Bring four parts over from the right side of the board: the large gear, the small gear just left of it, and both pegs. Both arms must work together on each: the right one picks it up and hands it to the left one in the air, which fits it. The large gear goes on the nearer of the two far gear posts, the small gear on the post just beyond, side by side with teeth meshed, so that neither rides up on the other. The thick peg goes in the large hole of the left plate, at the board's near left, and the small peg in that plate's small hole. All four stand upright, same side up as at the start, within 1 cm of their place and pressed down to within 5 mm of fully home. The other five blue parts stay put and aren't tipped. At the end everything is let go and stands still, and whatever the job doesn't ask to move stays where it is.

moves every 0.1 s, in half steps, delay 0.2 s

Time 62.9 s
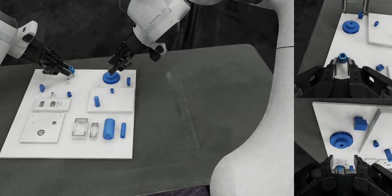C547 R466660438432573494506498400045e548542358 L428665440570571513518500402019e410552337

R509508508504506507500 L504510513503488495490
R507510508504508507500 L504510513503488497490
R504510507504508507500 L504510513503488497490
R502508508504506507500 L504508511503490497490
R498504507504504507500 L506506511503490497490
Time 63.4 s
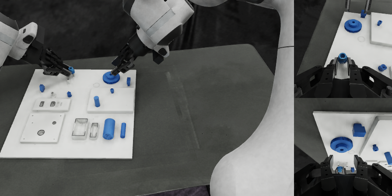C547 R469662438432573497502498400045e549542358 L427667440570570514521500402019e410553337

R496500508504504507500 L507506510503492495490
R494498508504504507500 L507504510503492495490
R494498508504504507500 L507504510503492495490
R495500506504502505500 L505504509501492497490
R497500503 L501504504
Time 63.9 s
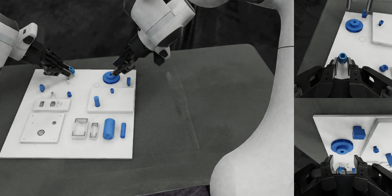C547 R469662438431572499501499400045e549542358 L428667441570570516522500403019e410553337

R497502503
R497502503
R497504503 L499496496
R497504503 L499496498
R498504501 L501496497
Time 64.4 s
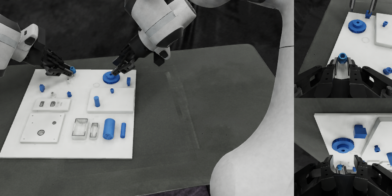C547 R469662439430571500500500400045e549542358 L428668442570569518525500403019e410554338

R499504503 L501496497
R499504503 L501496497
L501498497
hold
R499498504
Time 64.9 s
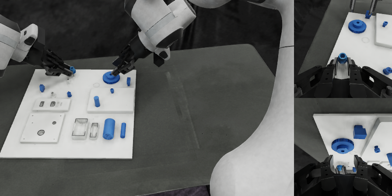C547 R469662438430571500500500400045e549543358 L428668442570569518525500403019e410554338

R499498504
R497498505
R491508505 L499500498
R486516502 L500502500
R484524501 L500504500
R485522500
R486522502 L500504500
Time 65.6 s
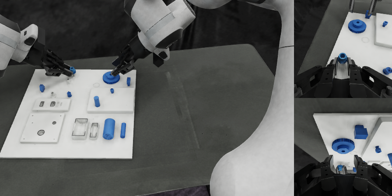C547 R468663438430571500500500400045e549544359 L428668442570569518525500403019e410554338

R487520504 L500506500
R485518505 L500506500
R484516503 L500508500
R484516503 L501510502
R488512502 L501510502
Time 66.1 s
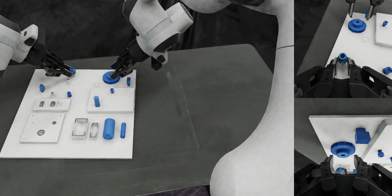C547 R467667439429571500500500400045e549546360 L428668441570569518525499403019e410554338

R490508501 L501510502
R492506502 L501508502
R494504502 L501508502
R494502502 L501508502
R494504502 L499508503
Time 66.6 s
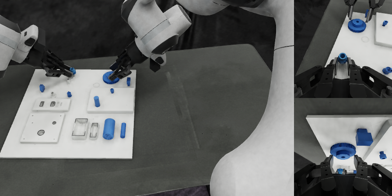C547 R466668439429571500500500400045e548547361 L428669441570569518525499403019e410554338

R496504501 L499508503
R500504500 L499508503
R504504501 L499508503
R504502501 L499506503
R504500501 L499504503
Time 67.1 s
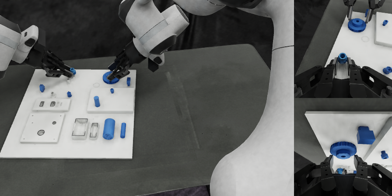C547 R465668439430571500501500400045e548548361 L428669441570569518525500403019e410554338

L499502503
hold
hold
hold
L499498503
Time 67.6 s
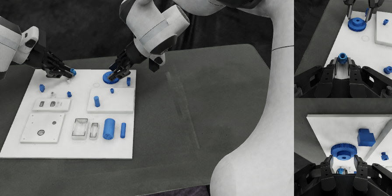C547 R465668439430571500500500400045e547548361 L428670441570569518525500403019e410554338

L499496503
L499496503
L499496503
hold
hold
hold
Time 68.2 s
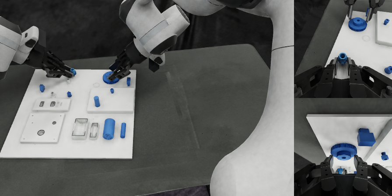C547 R465668439430571500500500400045e547548361 L428670442570569518525500403019e410555338

R499498498498500501460 L500498500500502500514
R499498498498500501460 L500498500500502500514
R499498498498500501460 L500500500500502500514
R499498498498500501469 L499502498501502502507
R500498500498500501469 L501504496
R500498500498500501469 L501504496
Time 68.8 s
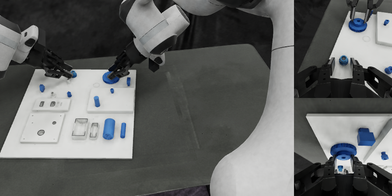C547 R465668439430571500501500400031e547548361 L428669442570569518525500403033e410555338

L501504496
L501502496
hold
hold
hold
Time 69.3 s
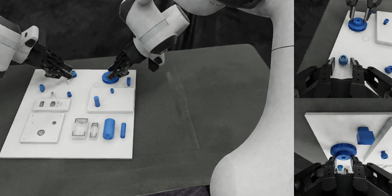C547 R465668439429571499500499400031e547548361 L428670442570569518524500403033e410554338

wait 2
L495474497
L491448497
R495482497502494499490 L484432490
R489462497502490499490 L478422484
R467448494502486499490 L472434463
R446438488501484497490 L466452444
R445446486501486496490 L472470438493498498500
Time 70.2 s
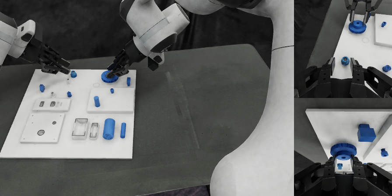C547 R462664439428569496504499400031e546547361 L425662442569570518523503403033e409551336

R431458482503486495490 L484484436
R429472482503486495490 L497490442
R434482483503488495490 L505494450499502498500
R443490486501488496490 L515492462
R455498491501488496490 L518488471500502500500
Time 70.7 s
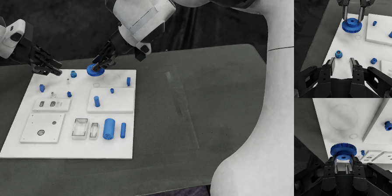C547 R450657436428569491511499401031e542546359 L421662435569570516523500403033e409547333

R465502496501488496490 L519484479
R475508501501490497490 L518482484
R478512503501492497490 L519484488
R480514502501492497490 L517484488
R478514503501492497490 L515486489
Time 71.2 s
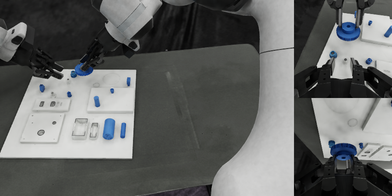C547 R442654434430570487517499401031e538546359 L423662433570570515521500402033e409546333

R480512502501492497490 L515486489501500502500
R478512503501494497490 L513486489
R478512503 L513486489
R482512503 L512486490
R489512504 L510486491
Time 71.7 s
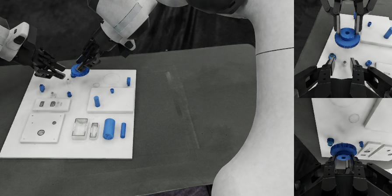C547 R439655434430570485520499402031e536548359 L425662433570570514520500402033e410546333

R494510506 L507486489
R498510507 L507486489
R498510507 L505486490
R497510505 L503490491
R497510503 L500494494
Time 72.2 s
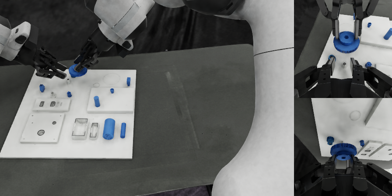C547 R438655434430570485521499402031e535548360 L426661433569571514520500402033e410545332

R496508501 L497498497
R498504501
L496504501
L499504503
L499502504
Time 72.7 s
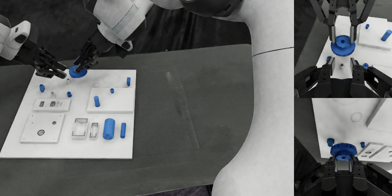C547 R438657434431571484522499402031e535550360 L426660431569571515521500402033e410543331

L501502504
L501504504
L501504504
L499504504
L499504504
L504504505500500500540
L506504506500500500540
L513502508500500500540
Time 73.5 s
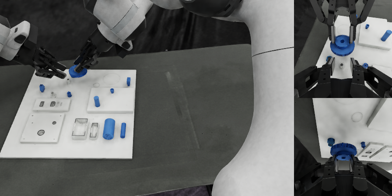C547 R438656434431571484521499402031e535550360 L426660431569571515521500402033e410543331

L519504509500500500530
L531504511500500500518
L537504511500500500505
L531506511
L530508509
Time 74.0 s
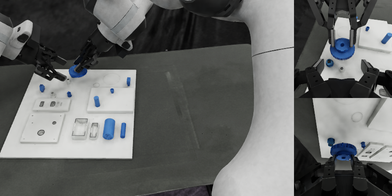C547 R438656434431571484521499402031e535550360 L430659432570570515521500402076e411543331

L528508508
L526508509
L521508508
L521508508
L521508508
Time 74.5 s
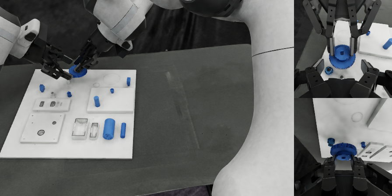C547 R438656434431571484521499402031e535550360 L434659433570570514520500402076e412543332

L519508507
L519508507
L517508507
L514508506
L510508505
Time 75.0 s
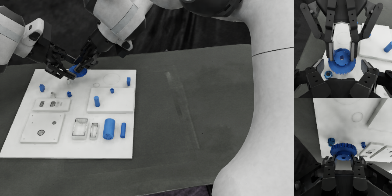C547 R438656434431571484521499402031e535550360 L437659434570570514520500402076e413543332

L508508506
L506508505
L506508505
L506506505
L506504505
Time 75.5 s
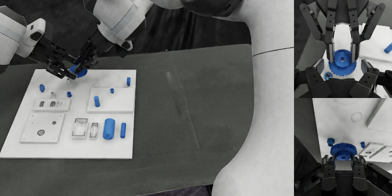C547 R438656434431571484521499402031e535549360 L438660434569571514520500402076e414543332

L501502504
hold
L496498501
L496498501
hold
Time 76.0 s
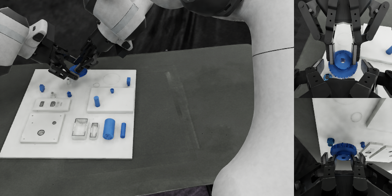C547 R438656434431571484521499402031e535549360 L438660434569570515521499402076e414543332

hold
hold
L503496501
hold
hold
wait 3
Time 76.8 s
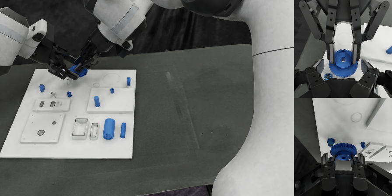C547 R438656434431571485521499402031e535549360 L438660435569570515521500402076e414543333

hold
L501498497500500500460
L501500497500500500460
L501500497500500500460
L501500497500500500460
R497500497 L499500498500500500460
R497500497 L499500498500500500460
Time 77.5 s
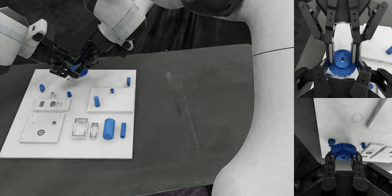C547 R438656434431571485521500402031e535549360 L438660435570570515521500402057e414543333

R497500497 L499500498500500500460
R497500497
R497500497
R497500497
R497500497
R497500497
R497500497
R497500497
R497500497
R497500497500498500514
R497500499500498500507
R497498499500498500507
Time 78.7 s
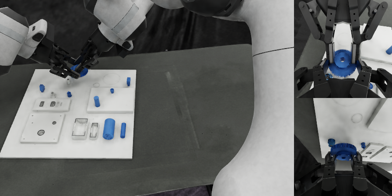C547 R438656434431571485521499402033e535549360 L438660434570570515521500402057e414543333

R497498503
R500500506
R500500508
R500500508
R500500508
R500500508
R500500506
R502502506
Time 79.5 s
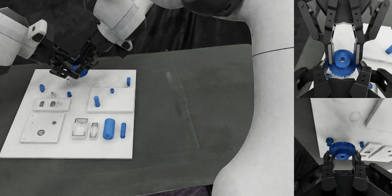C547 R438656433431571484522499402037e535549360 L438660434570570515520500402057e414543332

R502502506
R502502506
R523494501
R547484496
R574484483500502500500 L488496495500496500490
R597486468 L473496494500492500490
R605488452500502500500 L461496489500490500490
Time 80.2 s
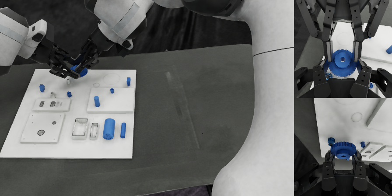C547 R440655435431571485521500402037e537548359 L438660435569570515521500402057e414543332

R605492440499506503500 L455502485499488498490
R598496431499510504500 L454510481499484498490
R593500429499512504500 L458516480500484500490
R569500440501510502500 L471514482500488500490
R562502445501510502500 L485516486500488500490
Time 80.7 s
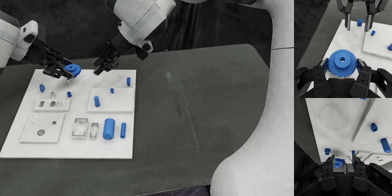C547 R459656428431571487518499402037e545540356 L429661434569569522531500405057e412542331

R554502452501510502500 L493516490500486500490
R549504455503512501500 L498516492500486500490
R546502458503510501500 L500516492500488500490
R539502463503510501500 L501512491502488499490
R533500466501512502500 L502510493502488499490
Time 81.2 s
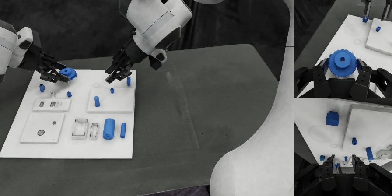C547 R467659423431571491512499401037e549536352 L427664433567569528540499408057e411542331

R529500472501512502500 L502508493503488501490
R527500473501510502500 L502506493502490499490
R522498476503508501500 L502502493502492499490
R521498479503510501500 L502502493
R519500479503514503500 L502504493
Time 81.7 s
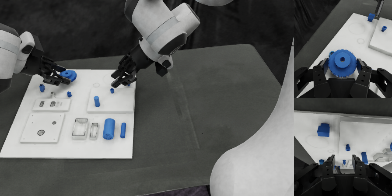C547 R471660420430571493508499400037e551534351 L427666433565569534546499411057e411542331

R519502479503514501500 L502504493
R517500480503510501500 L503502495
R515496481501506502500 L501502496
R512492484
R510490486
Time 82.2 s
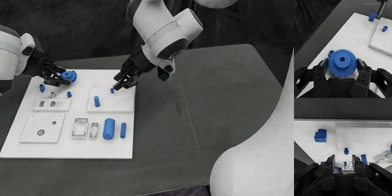C547 R472662419430571498503499400037e552534351 L427667433564568534547499412057e411542330

R508490487
R508490487
R508492487
R507494489
R505496494
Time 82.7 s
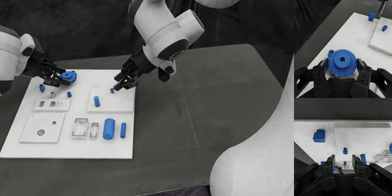C547 R473661418429571498501499400037e552533350 L427667432564568534547500412057e410542330

hold
hold
R497502503
R499502503
R499504503
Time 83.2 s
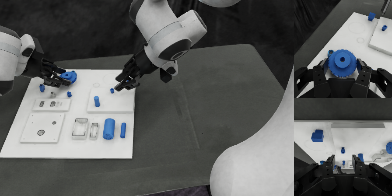C547 R474660417429571499501500400037e552532349 L427667432564568535547500412057e410542330

R499504503
R499502503
R499502503
R499502503
R499502503
R490514503500500500488 L500502500
R484524503500500500488 L501506502
R482528502500500500489 L501508502
R478534503 L501508502
R476534503 L501510502
R477530507 L501510502
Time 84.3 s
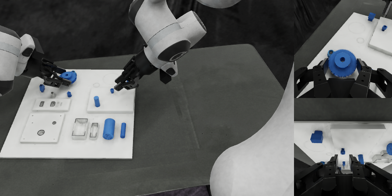C547 R473663416430571499501500400026e552533350 L427667432564568534547500412057e410542330

R476526512 L501514502
R477524514 L501516502
R480518515 L501518502
R483516514 L499518504
R485512513 L499520504
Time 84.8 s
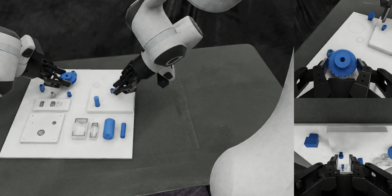C547 R472665416430571499501499400026e552534351 L428668432564568535547500412057e410542330

R487510512 L499522504
R487510511 L499522504
R487510511 L499524504
R488510510 L499524504
R492508507 L499524504
